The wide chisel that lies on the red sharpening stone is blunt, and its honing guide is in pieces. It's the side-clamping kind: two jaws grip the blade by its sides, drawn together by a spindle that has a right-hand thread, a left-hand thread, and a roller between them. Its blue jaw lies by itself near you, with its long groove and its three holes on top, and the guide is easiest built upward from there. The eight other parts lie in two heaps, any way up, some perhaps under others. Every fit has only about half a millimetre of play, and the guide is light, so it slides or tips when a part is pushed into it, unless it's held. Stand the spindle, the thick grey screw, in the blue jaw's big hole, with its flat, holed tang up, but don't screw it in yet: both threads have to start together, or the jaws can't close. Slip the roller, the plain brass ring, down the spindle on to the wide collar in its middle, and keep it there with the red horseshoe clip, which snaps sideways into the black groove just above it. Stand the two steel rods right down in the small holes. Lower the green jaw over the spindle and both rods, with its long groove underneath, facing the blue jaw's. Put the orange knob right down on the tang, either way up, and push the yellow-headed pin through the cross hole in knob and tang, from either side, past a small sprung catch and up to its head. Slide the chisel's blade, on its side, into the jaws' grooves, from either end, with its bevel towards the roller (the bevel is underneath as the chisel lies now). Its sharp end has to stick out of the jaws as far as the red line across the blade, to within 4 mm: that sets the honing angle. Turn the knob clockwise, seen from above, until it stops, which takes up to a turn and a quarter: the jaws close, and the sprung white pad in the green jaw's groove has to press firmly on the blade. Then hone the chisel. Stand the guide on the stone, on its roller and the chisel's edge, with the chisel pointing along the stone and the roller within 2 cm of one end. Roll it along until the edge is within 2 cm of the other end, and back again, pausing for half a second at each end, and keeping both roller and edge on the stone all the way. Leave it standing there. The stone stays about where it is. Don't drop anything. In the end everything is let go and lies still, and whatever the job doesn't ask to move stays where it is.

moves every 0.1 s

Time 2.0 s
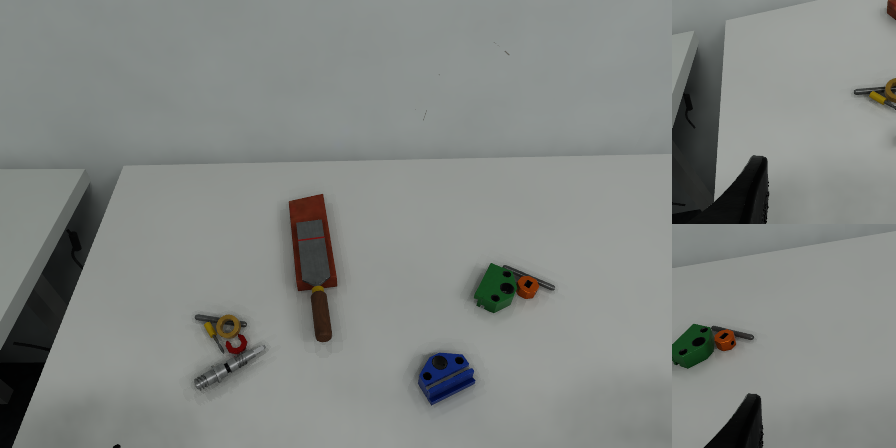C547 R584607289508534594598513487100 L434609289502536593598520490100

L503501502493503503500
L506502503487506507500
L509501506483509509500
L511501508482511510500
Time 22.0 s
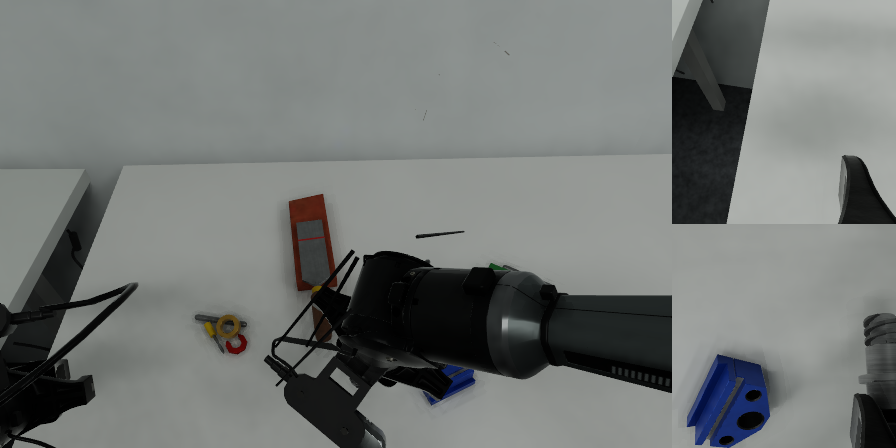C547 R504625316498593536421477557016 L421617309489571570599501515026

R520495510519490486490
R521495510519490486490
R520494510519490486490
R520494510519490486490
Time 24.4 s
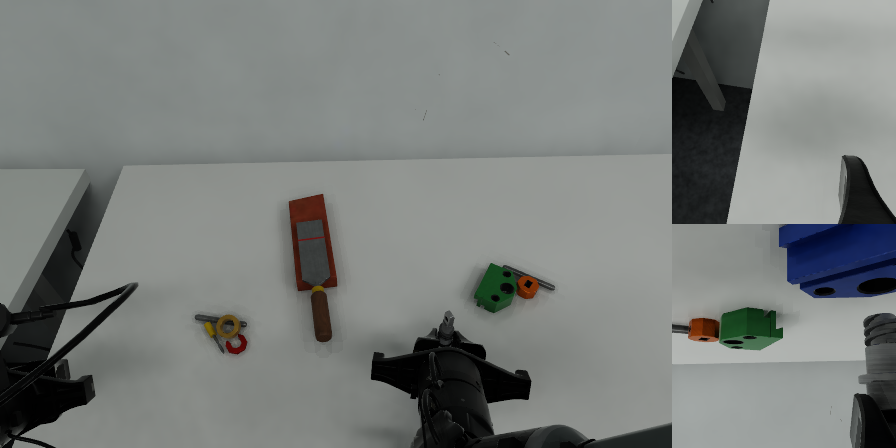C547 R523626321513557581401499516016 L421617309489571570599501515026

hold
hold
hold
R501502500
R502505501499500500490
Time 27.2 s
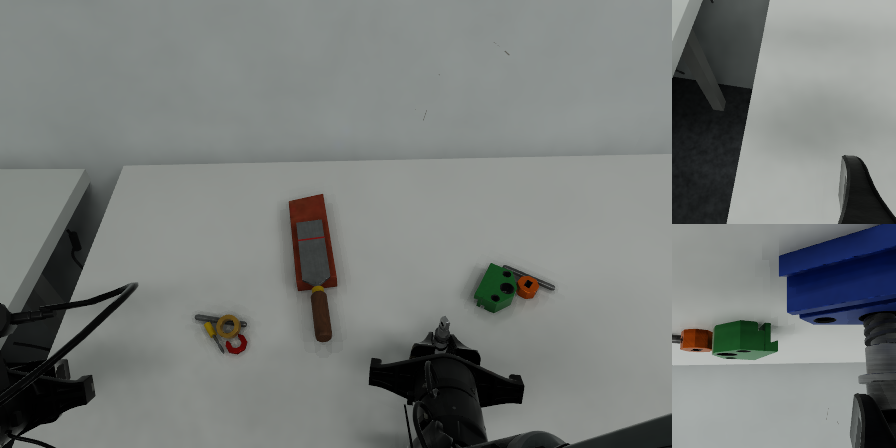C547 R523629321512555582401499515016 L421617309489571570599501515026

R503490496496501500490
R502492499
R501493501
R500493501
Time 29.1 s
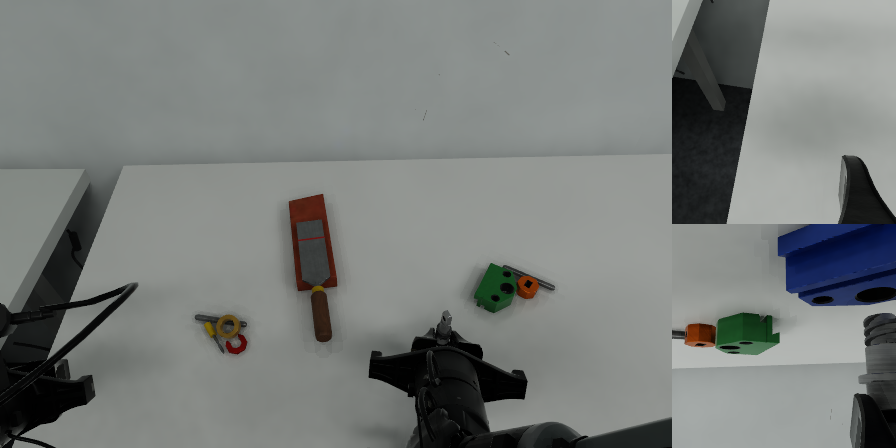C547 R523627321513557581401498517016 L421617309489571570599501515026

R500506502
R500504501
R499504501
R500504501
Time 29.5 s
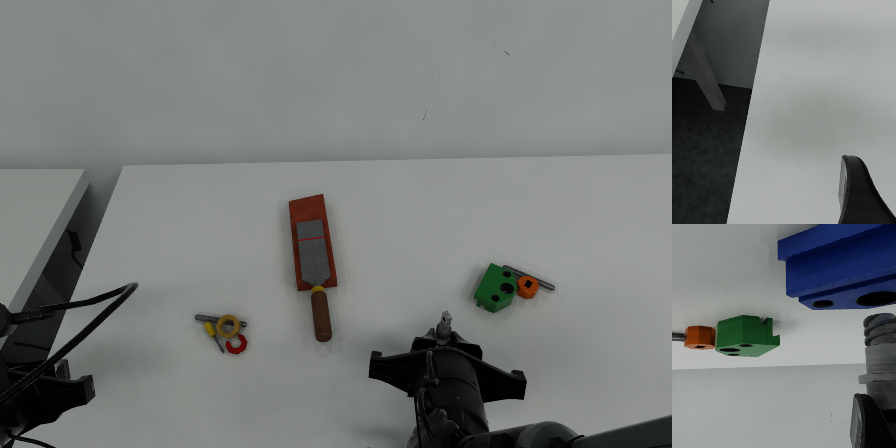C547 R523628321513557581401498517016 L421617309489571570599501515026

R500504501
R500506501
R500507500
R500509500
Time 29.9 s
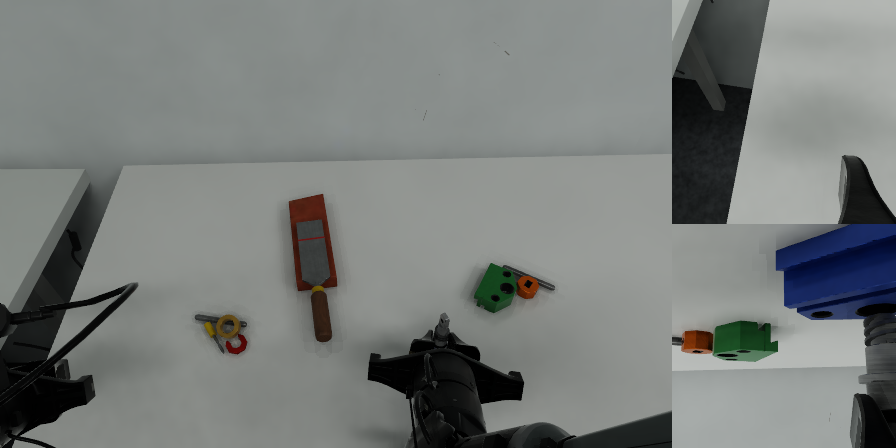C547 R522629322513557581401499516016 L421617309489571570599501515026

R501509500
R501507500
R501509500
R502511499
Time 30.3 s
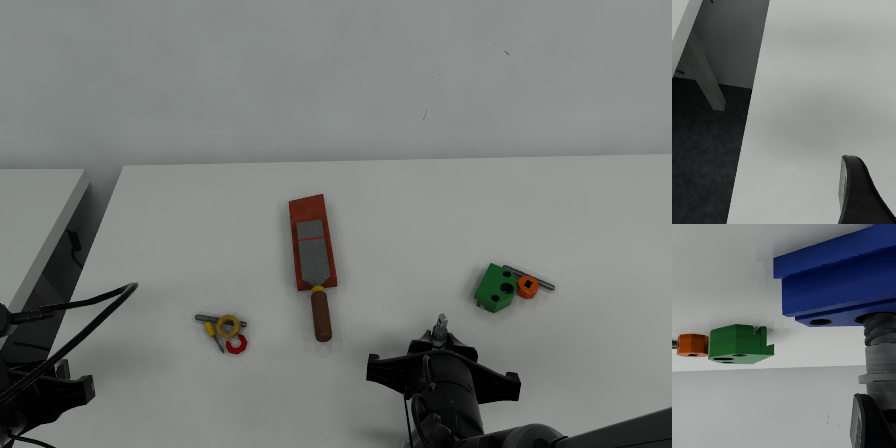C547 R522630322512556582401497516016 L421617309489571570599501515026

R502512499
R502512498
R503511497497500499490
R500500500500500500490
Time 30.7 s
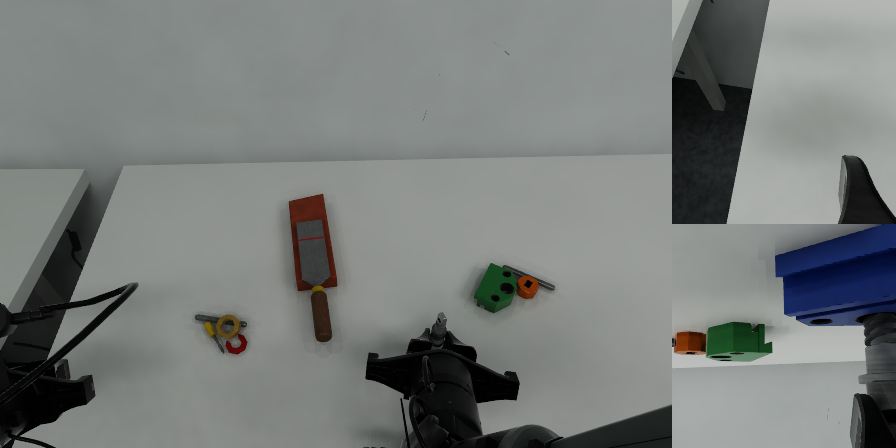C547 R522630323512554583401497516016 L421617309489571570599501515026

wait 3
R500497499 L505494504504505504500
R499492498 L510489508507509509500
R502491496497500499490 L518483512511513511500
R505489493496500498490 L524479514513514509500
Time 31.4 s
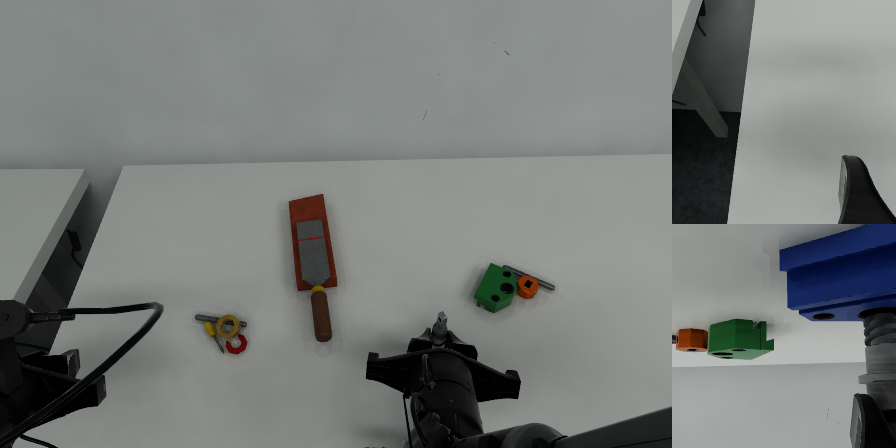C547 R522629322512556582401499516016 L425613312491564576600508505026

R504491494496500499490 L531478513514516506500
R502494496 L535478512514518503500
R501497497 L539481508512519500500
R501497498 L542483504511521498500
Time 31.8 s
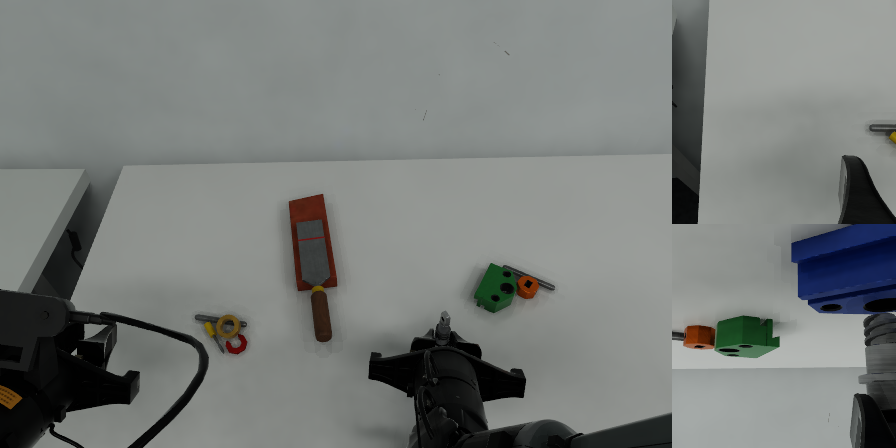C547 R523628321513558581401500516016 L437607315504553585598514487026

R501496499 L530489501507516498500
R501496499 L532491497505516497500
R501497499 L536492495504517496500
L530493495503514496500
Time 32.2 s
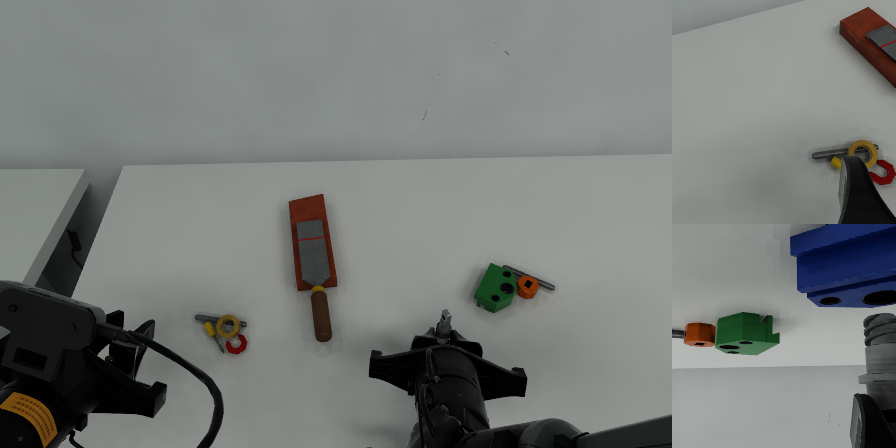C547 R523627321513558581401499516016 L448604315520547586595513470026

L532495491502515496500
L536496487501517496500
L531498489501514496500
L532499485500515496500
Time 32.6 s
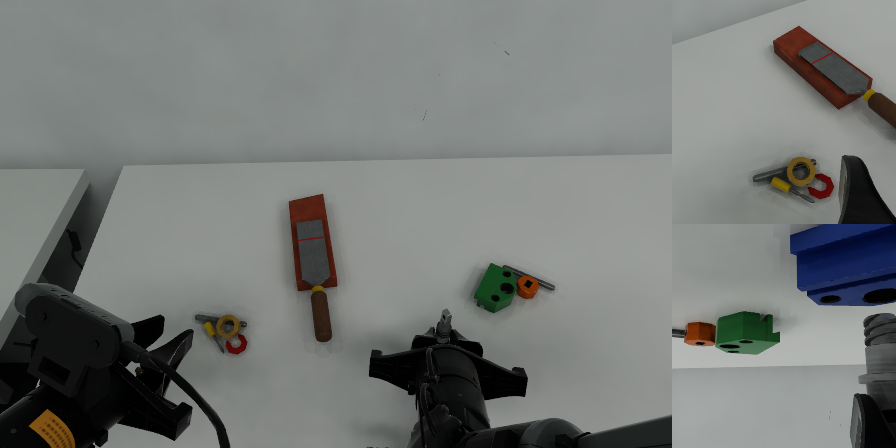C547 R523627321513558581401499516016 L458603312536545582589510455026

L533501481498516497500
L528501483498514497500
L526503480497514498500
L524504480496513498500
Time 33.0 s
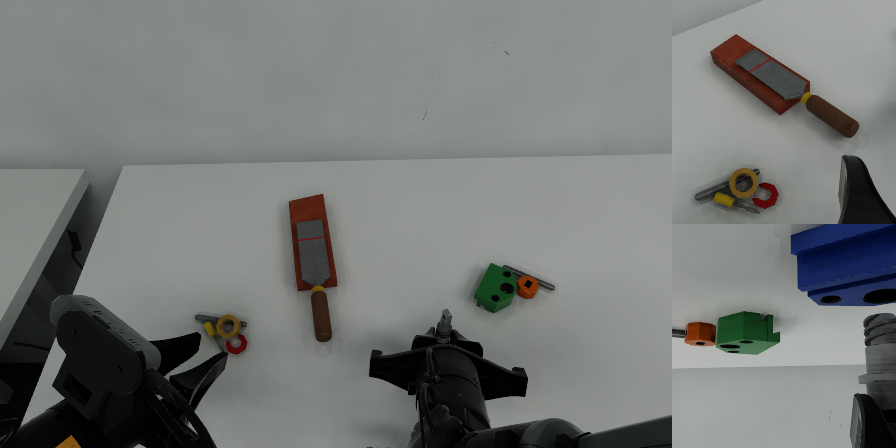C547 R523627321513558581401499516016 L467604306550545574580507441026

L524505479495513498500
L516504485497509499500
L512503487497507499500
L510504488497506499500
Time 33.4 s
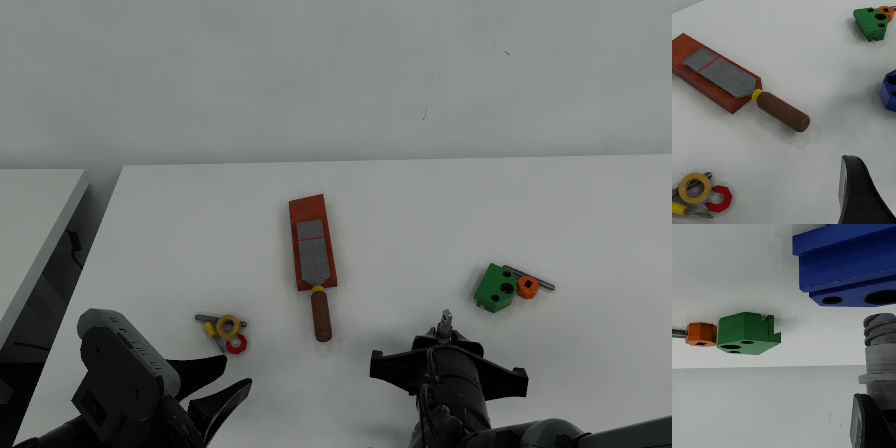C547 R523627321513558581401499516016 L473605301558547566573505432026

L509504488497506499500
L508504489497506500500
L507503490498505500500
L506503491498504500500
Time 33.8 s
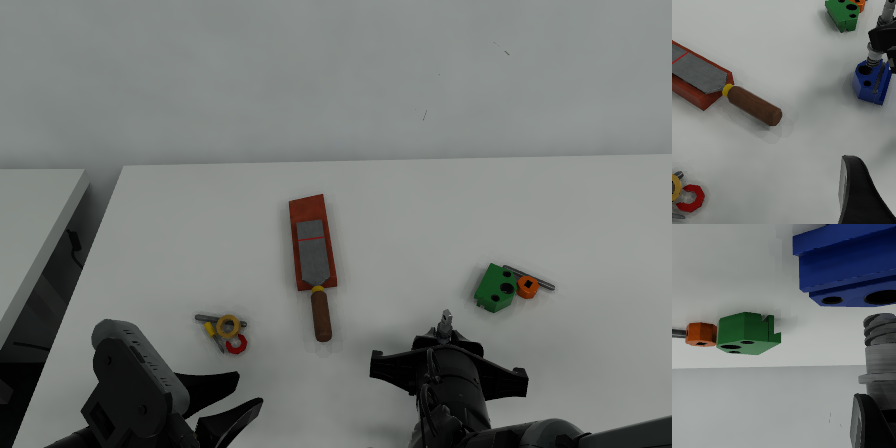C547 R523627321513558581401499516016 L475606298563549561568503427026

L506502492498504500500
L506502492498503500500
L505502494498503500500
L502501497
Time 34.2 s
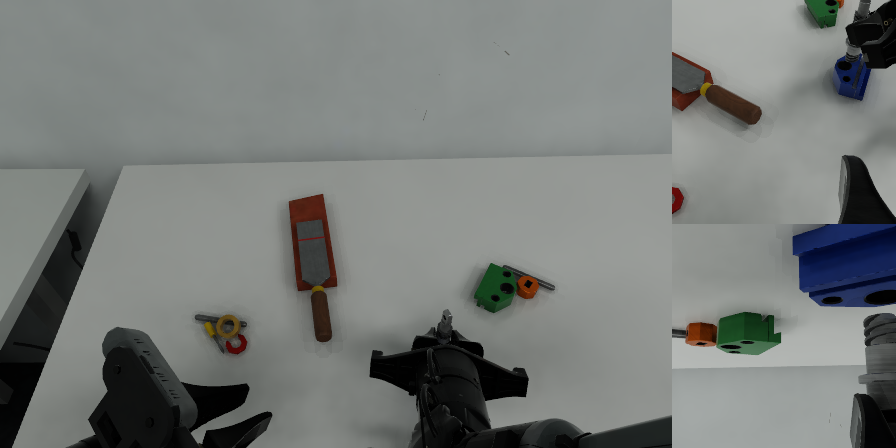C547 R523627321513558581401499516016 L477607295565550557565501424026

hold
hold
hold
hold
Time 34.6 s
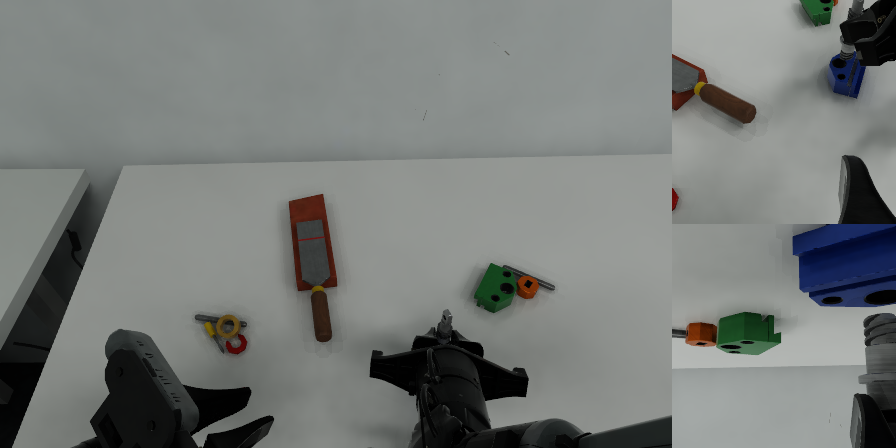C547 R523627321513558581401499516016 L478607294566550556564501423026

hold
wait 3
R499501502
R498502505501500500490
R498505505
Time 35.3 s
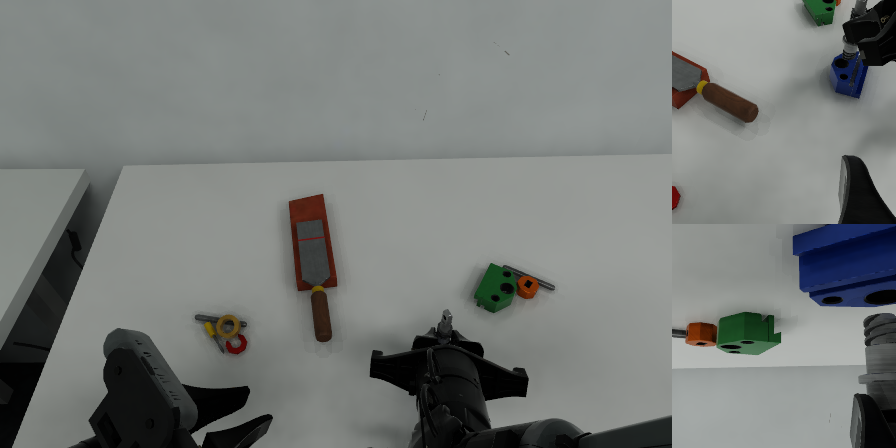C547 R523627321513558581401499516016 L477607295565550556565501424026

R498507505
R497507504
R497505503
R498503503
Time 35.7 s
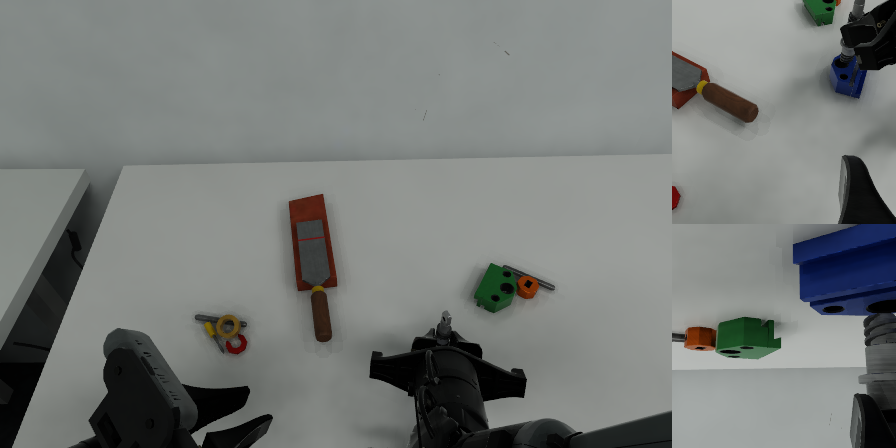C547 R523628322513557581401500516016 L477607295565550556565501424026

R498502503
R498502503
R498502503
R498501502
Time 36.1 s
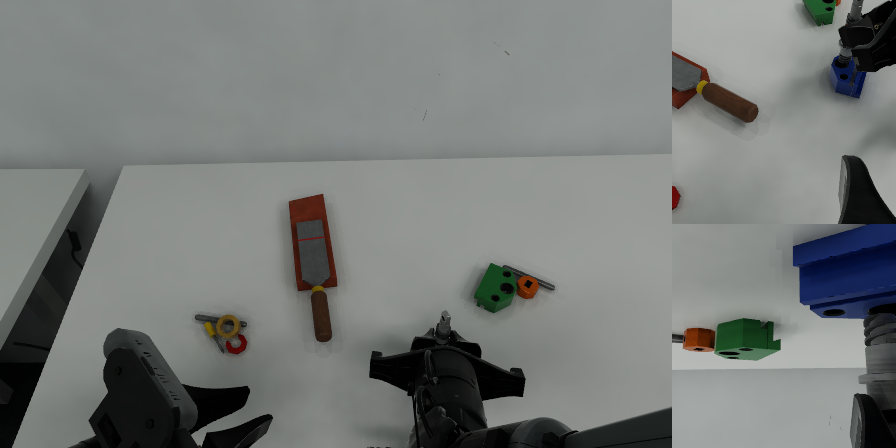C547 R523629322513557581401500516016 L477607295565550556565501424026

R498500501
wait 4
R499501499
R498501498
R498501499
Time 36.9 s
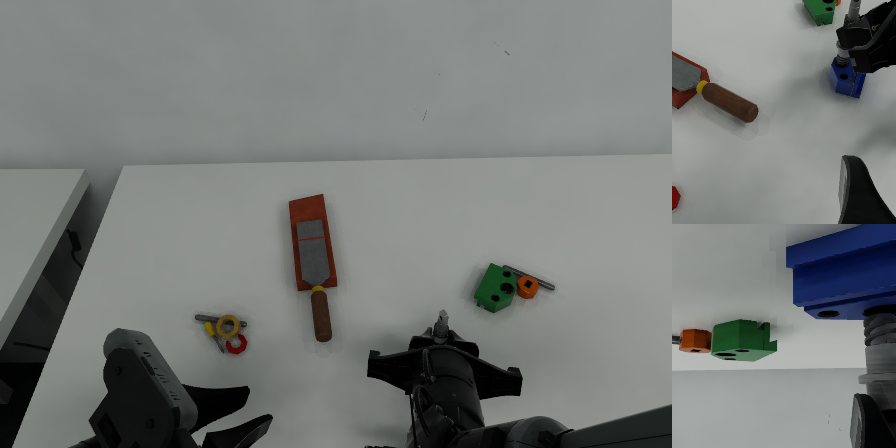C547 R522629323513557581401500516016 L477607295565550556565501424026

hold
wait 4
R500502499
R500504499
R500506500
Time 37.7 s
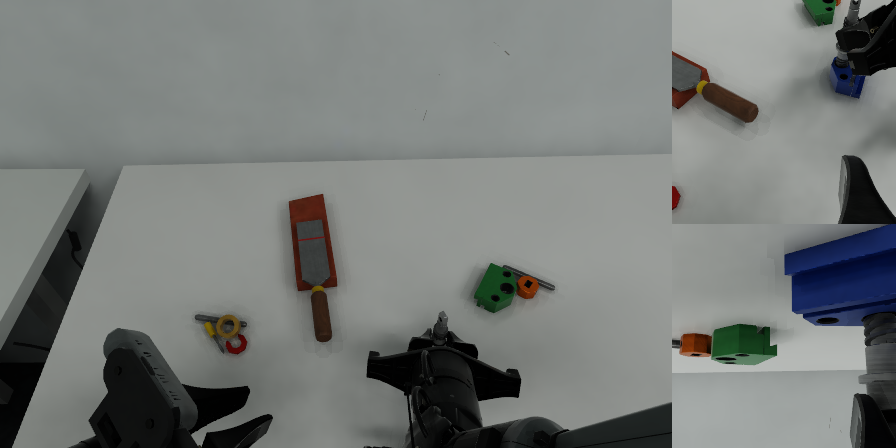C547 R522630323513557581401499517016 L477607295565550556565501424026

R500508501
R500506501
R500506501
R500507501
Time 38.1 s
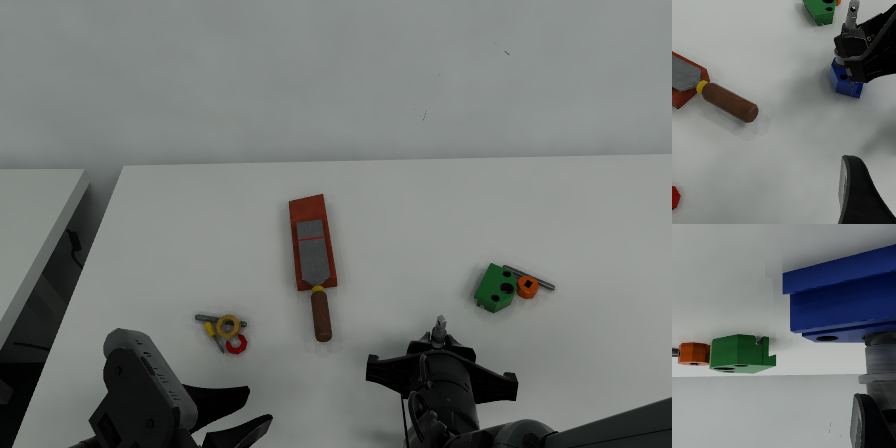C547 R522632323513557581401499517016 L477607295565550556565501424026

R500506501
R500504501
hold
hold
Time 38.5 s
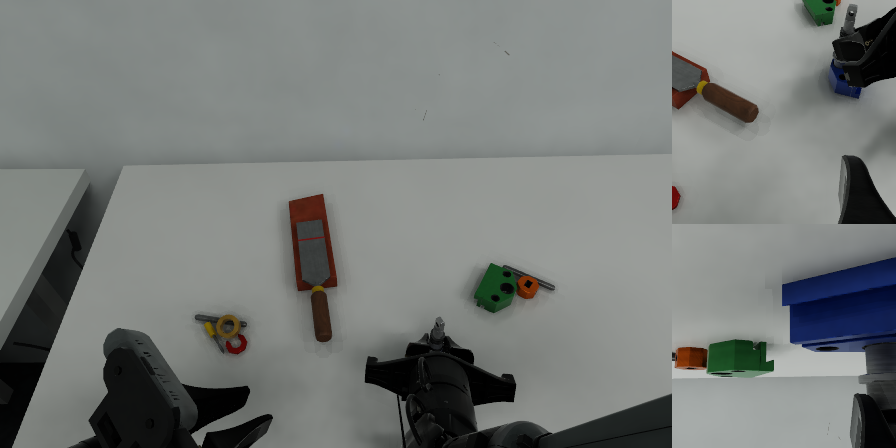C547 R522633323513557581401499516016 L477607295565550556565501424026

hold
hold
hold
R501501500
R502501499
R502501499
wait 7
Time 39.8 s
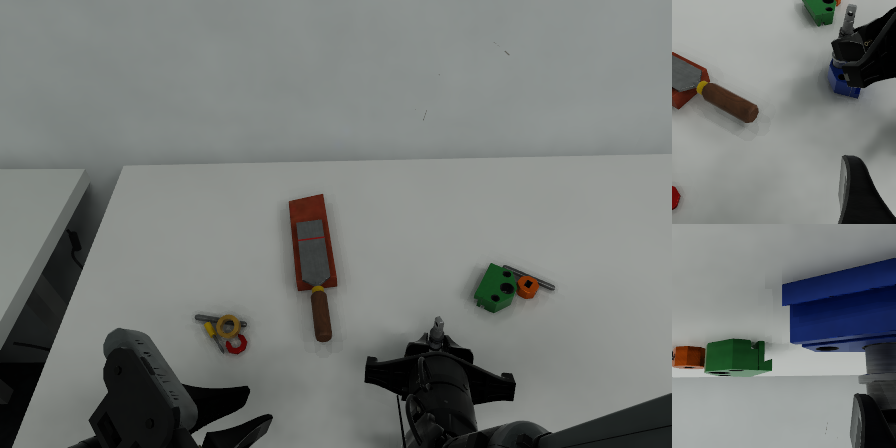C547 R522633323512557581401499516016 L477607295565550556565501424026

hold
R501501499500501500514 L494509511500499503513
R501501499500501500511 L488517522499498506513
R501501500500500500509 L485520528500499508507
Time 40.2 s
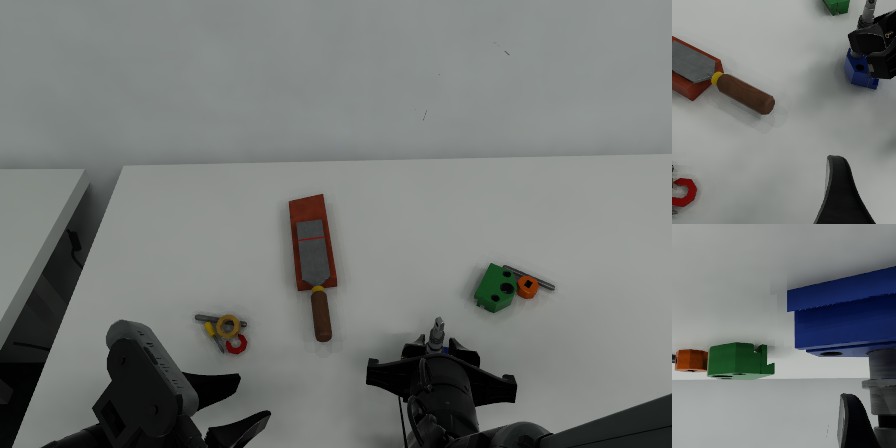C547 R522633323513557581401500516027 L475610299562554557566503425038

L484522530499499508500
R499498501 L484523530500499509500
R498498501 L485522529500499508500
R497493491 L484522530500499508500
